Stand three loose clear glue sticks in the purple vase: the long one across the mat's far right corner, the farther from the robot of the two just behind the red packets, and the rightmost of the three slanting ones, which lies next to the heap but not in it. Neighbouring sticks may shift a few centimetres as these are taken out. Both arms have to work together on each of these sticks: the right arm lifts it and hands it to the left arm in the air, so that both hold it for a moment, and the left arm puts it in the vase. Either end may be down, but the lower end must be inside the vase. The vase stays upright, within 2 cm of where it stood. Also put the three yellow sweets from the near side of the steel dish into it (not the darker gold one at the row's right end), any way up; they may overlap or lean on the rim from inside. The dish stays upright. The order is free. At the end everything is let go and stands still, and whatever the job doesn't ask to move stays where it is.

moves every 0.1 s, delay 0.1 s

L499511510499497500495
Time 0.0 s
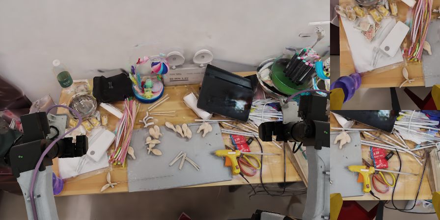C560 R594692338499589546600498505094 L416690329498587549600500504094

L498523519499494500495
L496533528498491499490
L495524525500492500490
L494520529502490501490
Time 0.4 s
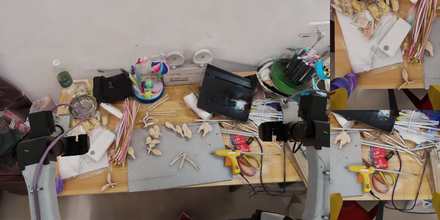C560 R594692338499589546600498505094 L416698333498589545600498508085

L493521530503489501490
L494528534502488501490
L494522527501490501490
L494522529502490501490
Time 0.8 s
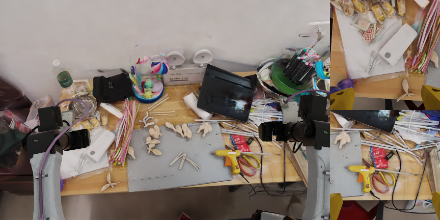C560 R594692338499589546600498505094 L415705339496590544599497515072

L494522530503489501490
L494529533501488501490
L495523526501491501490
L494523527501490502490
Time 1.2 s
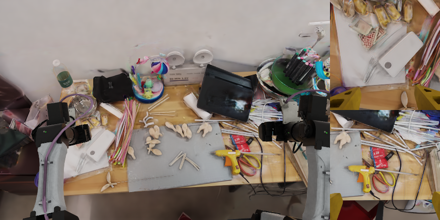C560 R594692338499589546600498505094 L413715348492591541597497525056

L494523528502489502490
L494529533501488502494
L495525525501491501500
L494525525501490501500
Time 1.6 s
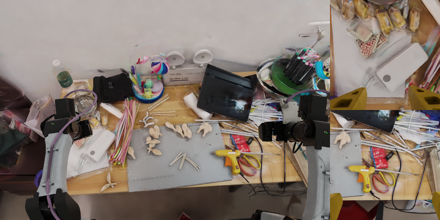C560 R594692338499589546600498505094 L412723355489591539594498533045

L494524526501490501500
L494530532500488502500
L495522526501491502500
L495518529502490502500
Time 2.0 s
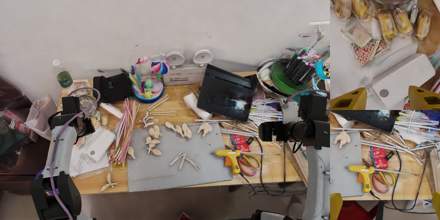C560 R594692338499589546600498505094 L411734361486593534591498541045

L494515532504490502500
L493520535503489502500
L495519527502491502500
L496516523501491502500
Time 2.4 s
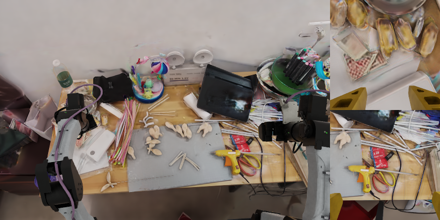C560 R594692338499589546600498505094 L409742369484593533587498548045

L496510522502492502500
L496508523503493502500
L496510518502494502500
L497509514501494502500
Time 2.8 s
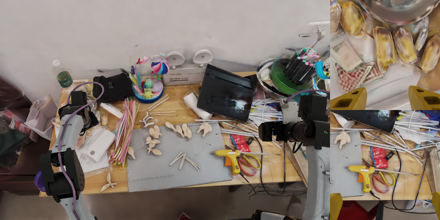C560 R594692338499589546600498505094 L409747374482593532584498554045

L497507513501495503500
L497505513501496503500
L498505512501496503500
L497505511501496502500
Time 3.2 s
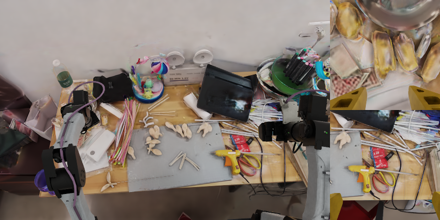C560 R594692338499589546600498505094 L408750377481593531582498557045

L498505511501496502500
L498503509501497502500
L498501508501498503500
L498500506501499503500
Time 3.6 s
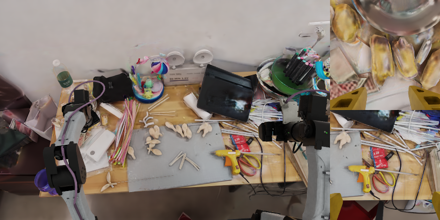C560 R594692338499589546600498505094 L408752378480593530581498559045

L498499505501499503500
L498499505
L499500505
L499500504
L499500502
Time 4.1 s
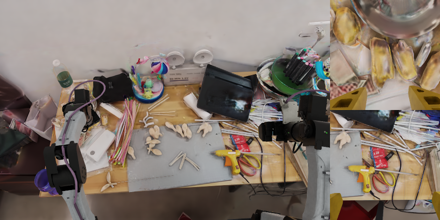C560 R594692338499589546600498505094 L407752379479593531581499559045

hold
hold
hold
hold
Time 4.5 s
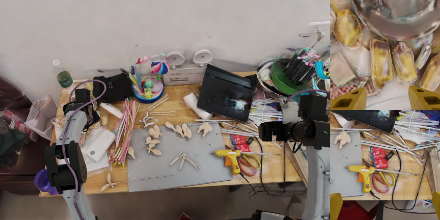C560 R594692338499589546600498505094 L407752379478592531580500560045

hold
L501511494500501499500
L501519489500502499500
L501525484499503499500
L501518485499504499500
L500509496502504500500
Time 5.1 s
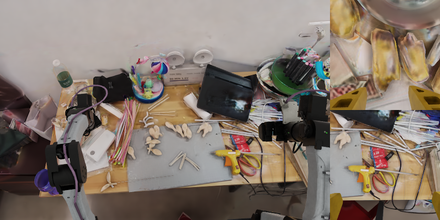C560 R594692338499589546600498505094 L408759376478593528581501559045

L500504503504503500500
L499504504504503499500
L498507501502502499500
L499507498
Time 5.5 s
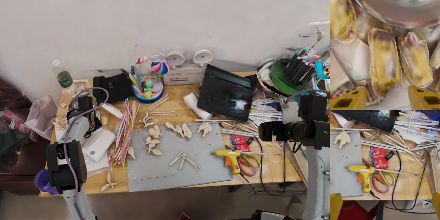C560 R594692338499589546600498505094 L408761377477592531581500558045

L499508499
L498510499498502499500
L496512500497502499500
L496510501498502499500
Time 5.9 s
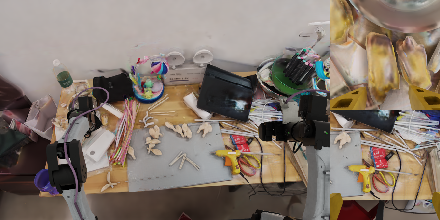C560 R594692338499589546600498505094 L407762378477592532581500558045

L496504501
L496500500
L497499500
L497499500
